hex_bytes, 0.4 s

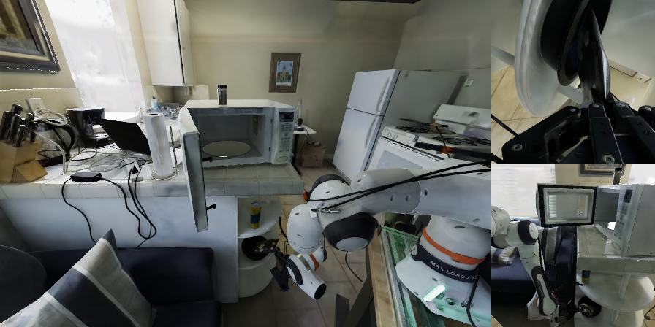R 175 867 704, -39 36 85, -47 -87 15, 6. Camera 982, 1 41 91, 100 -2 0

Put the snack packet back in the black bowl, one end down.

8747BE88A800800800FFF
